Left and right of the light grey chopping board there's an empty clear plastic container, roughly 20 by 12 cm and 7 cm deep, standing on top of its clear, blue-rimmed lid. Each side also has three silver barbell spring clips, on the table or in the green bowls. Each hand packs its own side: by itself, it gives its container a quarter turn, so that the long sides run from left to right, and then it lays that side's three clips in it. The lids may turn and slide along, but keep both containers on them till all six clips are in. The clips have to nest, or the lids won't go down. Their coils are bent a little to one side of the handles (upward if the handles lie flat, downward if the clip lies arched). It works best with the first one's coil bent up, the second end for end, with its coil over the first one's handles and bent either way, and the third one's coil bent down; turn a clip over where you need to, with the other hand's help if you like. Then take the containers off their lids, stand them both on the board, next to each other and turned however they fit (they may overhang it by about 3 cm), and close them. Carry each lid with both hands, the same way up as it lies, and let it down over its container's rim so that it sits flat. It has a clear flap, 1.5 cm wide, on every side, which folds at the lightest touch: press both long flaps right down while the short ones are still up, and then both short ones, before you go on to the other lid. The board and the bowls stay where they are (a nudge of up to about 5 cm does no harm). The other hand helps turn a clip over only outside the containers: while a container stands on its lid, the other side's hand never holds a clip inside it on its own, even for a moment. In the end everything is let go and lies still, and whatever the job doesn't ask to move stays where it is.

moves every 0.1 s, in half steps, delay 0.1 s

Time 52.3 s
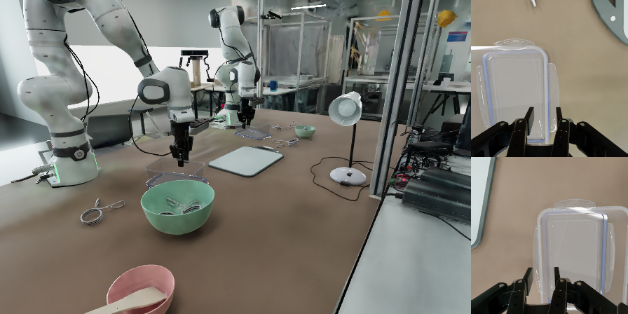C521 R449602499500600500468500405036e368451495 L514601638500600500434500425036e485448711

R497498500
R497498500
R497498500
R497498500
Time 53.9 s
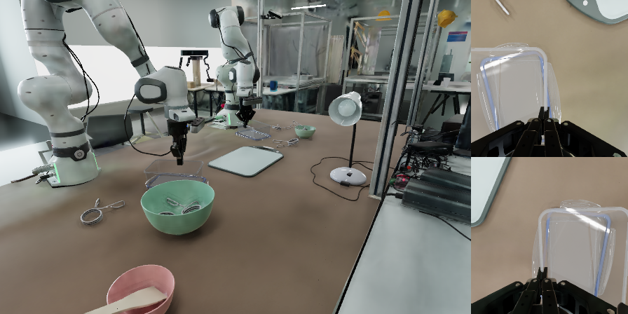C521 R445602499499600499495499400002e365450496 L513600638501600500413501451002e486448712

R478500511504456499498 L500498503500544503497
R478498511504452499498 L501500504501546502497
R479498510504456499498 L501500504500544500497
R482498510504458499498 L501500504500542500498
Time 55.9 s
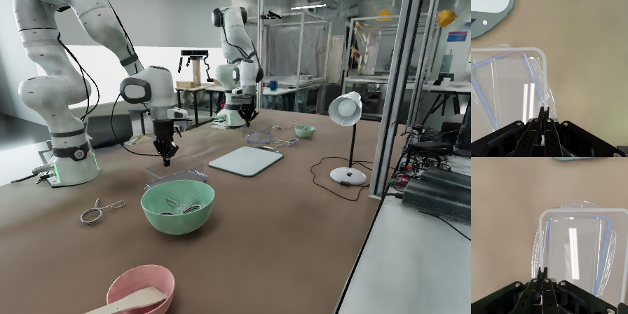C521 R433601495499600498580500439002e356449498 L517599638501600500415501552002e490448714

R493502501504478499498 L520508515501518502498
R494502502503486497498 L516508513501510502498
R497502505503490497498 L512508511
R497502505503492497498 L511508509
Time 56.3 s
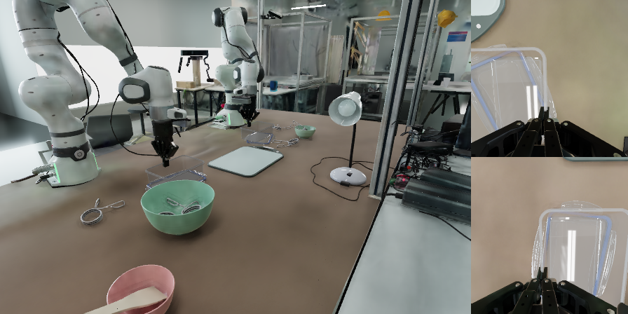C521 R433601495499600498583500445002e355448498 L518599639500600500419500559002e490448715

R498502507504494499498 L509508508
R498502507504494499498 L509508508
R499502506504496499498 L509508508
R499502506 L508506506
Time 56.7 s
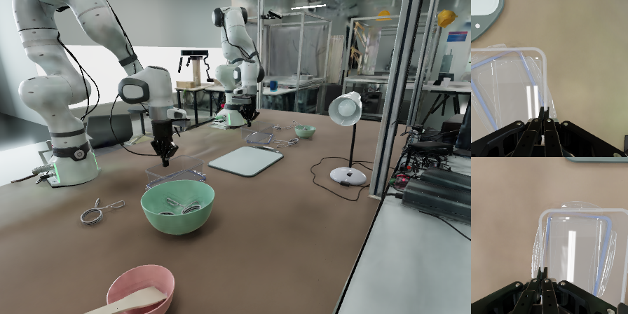C521 R432602495499600499585500447002e355448498 L519599640500600500419500559002e490448715

R500500503 L507506505
L504506505
L501506502
L500506503
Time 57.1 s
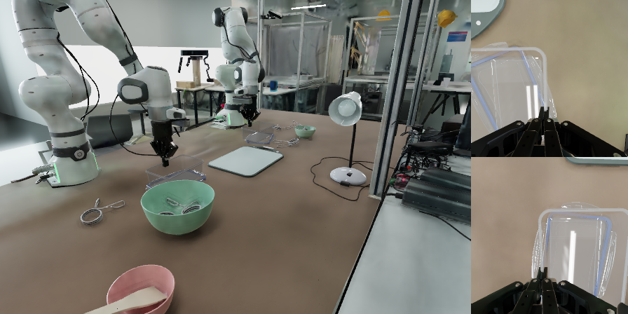C521 R432601495500600500585500447002e355448498 L520599640500600500419500559002e490448715

L498506501
L498506501
L498506501
L498506501
L498504501
L498504501
L498504501
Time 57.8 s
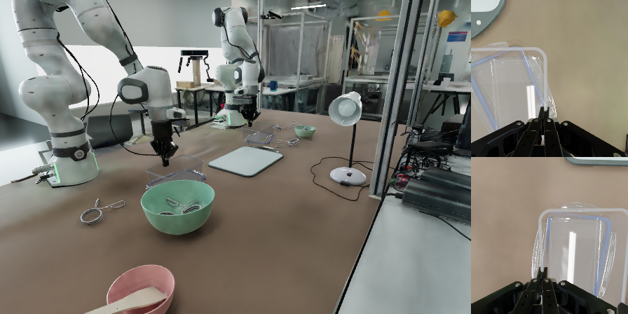C521 R432601495500600500585500447002e355448498 L520600640500600499419501559002e491448715

L498504501
L498504501
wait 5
L499504493500490500497
L500504487500482500497
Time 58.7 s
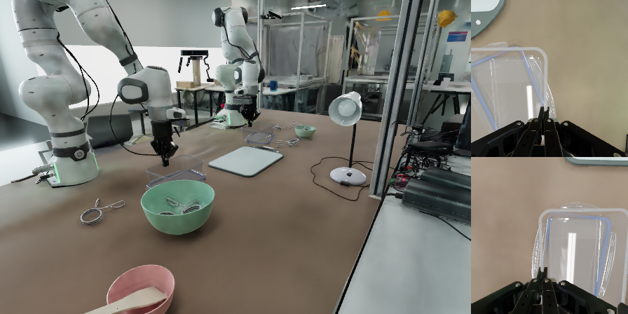C521 R432601495500600500585500447002e355448498 L520600640500600500419501559002e491448714

L500502479500472500497
L503504472501464502497
L503502466501462502498
L504502461501462502497
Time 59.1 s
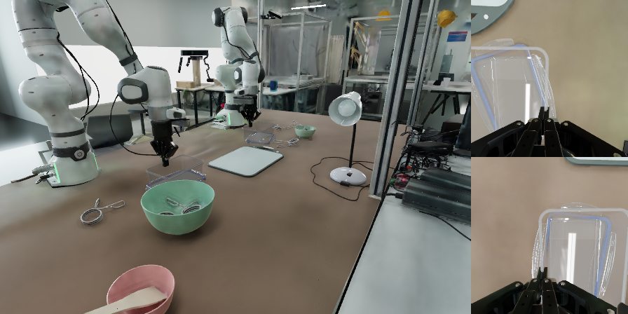C521 R432601495500600500585500447002e355448498 L521600639501600499413501548002e490448713

L500502463501470502497
L499502464501472502497
L498502463500472503497
L497502466500474503497
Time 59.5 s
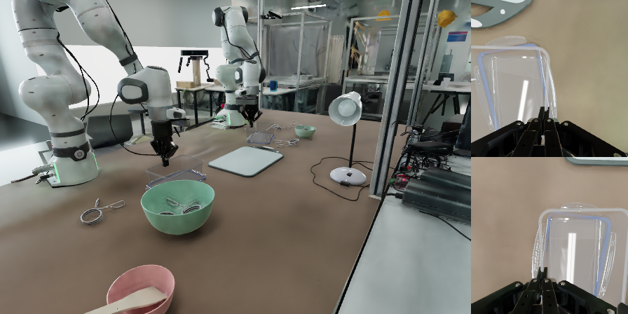C521 R432601495500600500585500447002e355448498 L522600637501600500407501537002e491448710

L496504467500478500497
L494506471500482497497
L491508474499486496497
L491506476498490494497
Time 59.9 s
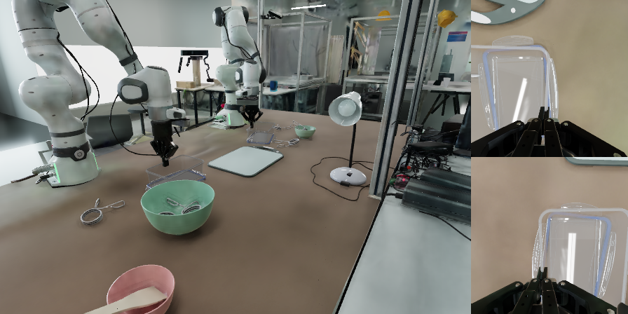C521 R432601495500600500585500447002e355448498 L522600636502600500405502531002e492448708

L490506479497492497497
L492506481499494498497
L492506484497494500497
L492506484497494500498
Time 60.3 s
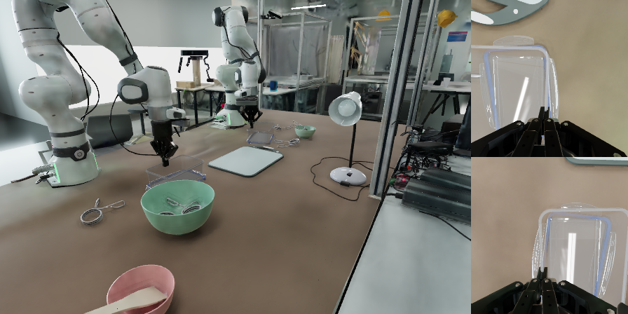C521 R432601495500600500585500447002e355448498 L522600635504600500405504530002e491448708

L492506484497494500498
L492504484
L492504484
L492504484
L492504484
L492504484
L492504484
L492504484
L492504484
L495504494498502501498
L495502504498510501498
L495500512498520501498
L494500521498530501497
L493500529498534501498
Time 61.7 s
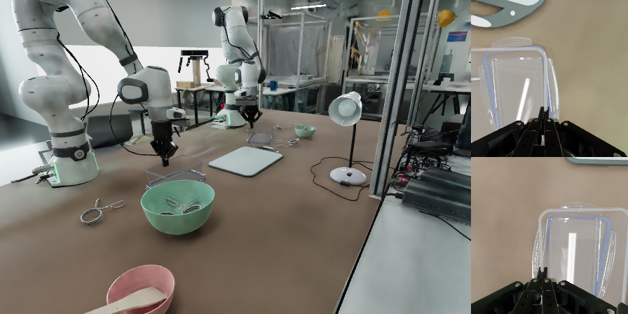C521 R432601495500600500585500447002e355448498 L522600635505600499407505537002e491448708

L491500536500534500497
L488500536500526500497
L485500538501528502497
L482500541501530502497
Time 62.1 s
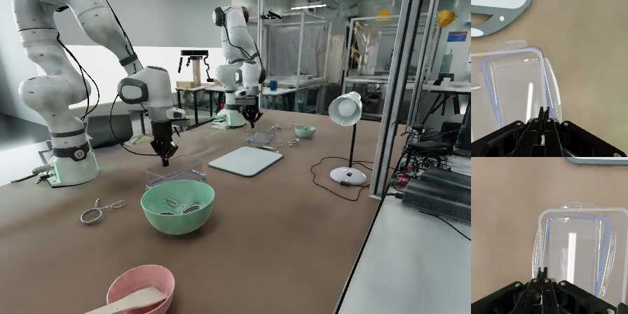C521 R432602495500600500585500447002e355448498 L523600636505600497413505550002e491448709

L482500541501526502497
L483500545502526499497e350526511
L484500550503526497497e332536510
L487500547505522496497e351534515
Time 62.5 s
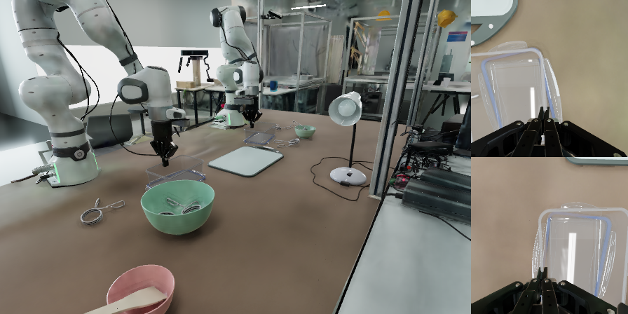C521 R432602495500600500585500447002e355448498 L522600636502600495420504560002e484449708

L492500546505516496497e380530519
L495498544507508496497
L495498538506504498497
L493498532
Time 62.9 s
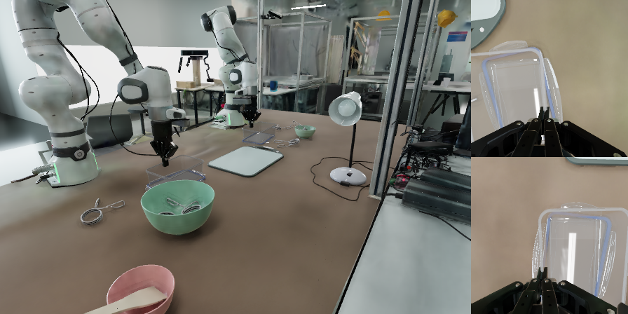C521 R432601495500600500585500447002e355448498 L522601639504600496424506565002e473451708

L493498529
L493498526e471508522
L493498526e471508522
L493498526
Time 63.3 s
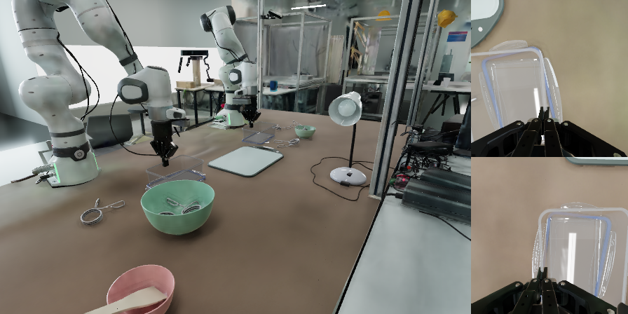C521 R432602495500600500585500447002e355448498 L522601639504600495424506565002e473451708

L493498526
L493498526
L493498526
L493498526
L493498526
L493498526
R500500500500500500534 L496498514503500500527
R500500500500500500534 L500500500500500500527
R500500500500500500533 L500500500500500500527
R501500502499500498519 L498494488497500500515
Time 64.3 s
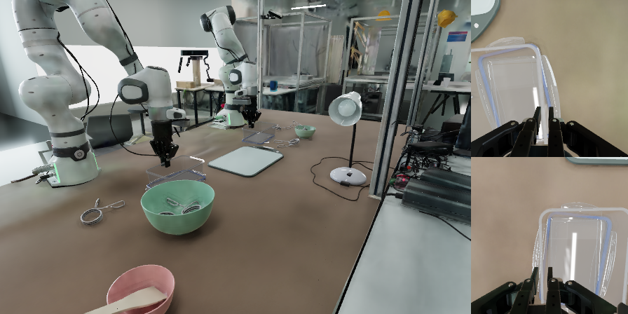C521 R432602495499600500585501447031e355448498 L522602642504600497424505565027e472451708

R503480500499500498505 L496482480
R503460500 L495474478
R503436497 L495462478
R501412494 L495450478
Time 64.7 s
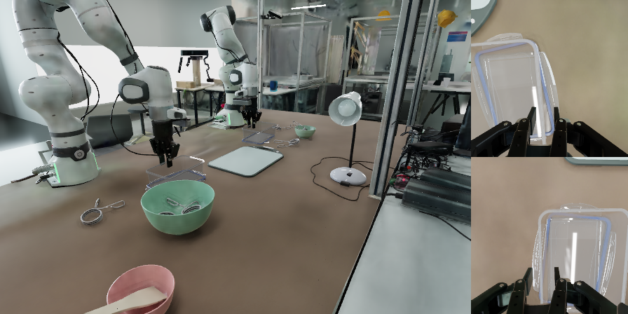C521 R433600495498600500585502447036e353448498 L522602642504600498424504565029e472452708

R514410454500494497500 L495430475e407536570
R526416416502490496500 L497414471495502497500e390548587
R538434371503484495500 L497398469493502495500
R550452341503480497500 L498390470492502494500
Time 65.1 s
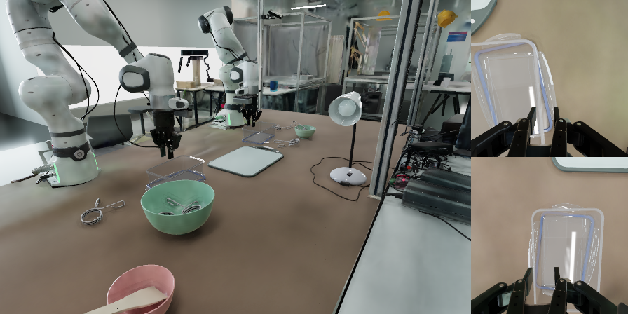C521 R436590489499600500585501448036e347448498 L522599642501600499424501565029e467453711

R557468328503476500500 L498394473491502495500
R561478327501476502500 L495400475492504494500
R569490330503474503500 L492416478492504494500
R572496330501474504500 L489428478493504495500
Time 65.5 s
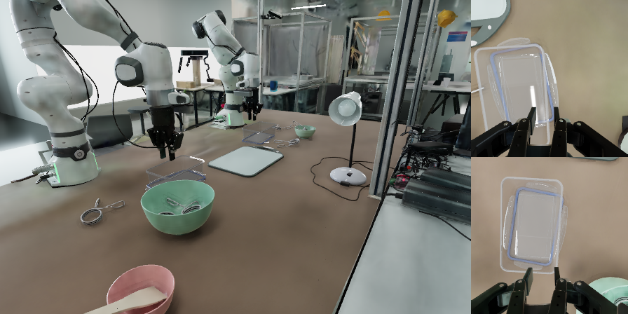C521 R445583462502600502589500455036e353448492 L523588642502600499423503564029e457458719

R573502329501474504495 L488444479492504496500
R573506329501474504495 L485452479493504498500e455536537
R575508331503474503495 L485458479493504498500e459534532
R575508333505474503500 L485462479493504498500
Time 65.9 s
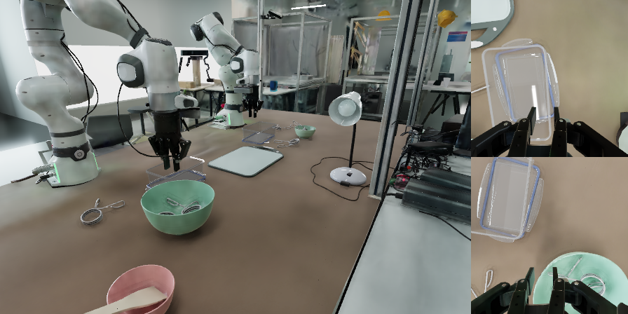C521 R454583436500600502594501465031e366452484 L523586642503600499424503564029e454461722

R566520361505478503500 L485462476493502498500
R560530387506480501500 L485462476493502498500
R544544434504486499500 L488466476493502498500
R531550472506490498500 L492472481492502496500
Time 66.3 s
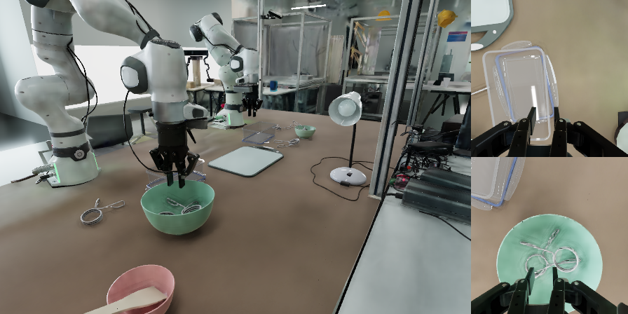C521 R461585417498600503596502471031e377457476 L522584641502600498424503565029e452462723

R519534495506492498500 L497482490495500497500e469526516
R515514503505492496500 L499492496e476518509
R514498504502494496500
R514490504502494493500 L505502503
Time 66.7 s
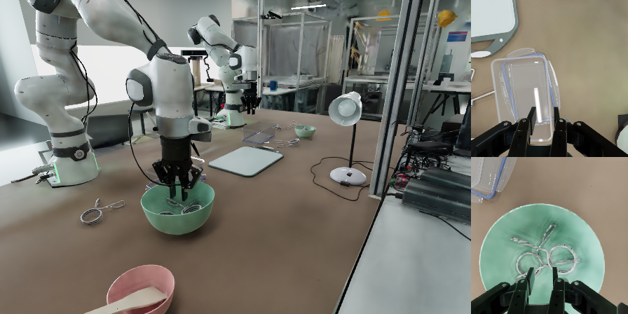C521 R462592415496600504596505473031e383461473 L521580638504600495425506565029e448465726

R512490505502494493500 L507504505
R509492505502494493500 L505506506
R508492504501496494500 L505506506
R505494503 L504506505
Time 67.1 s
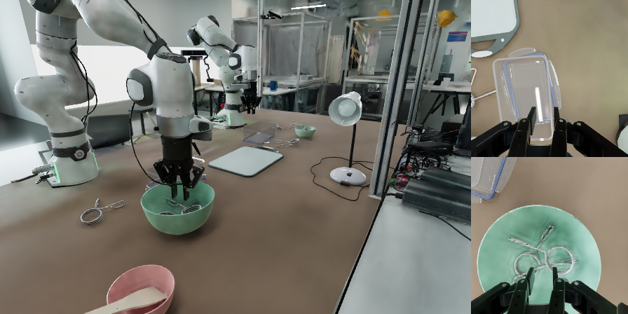C521 R464591415498600505597503475031e383461472 L521580639504600495424506565029e447466726

R501494504 L501504502
R498494504
R498496504 L497502497
R497498505 L497502497
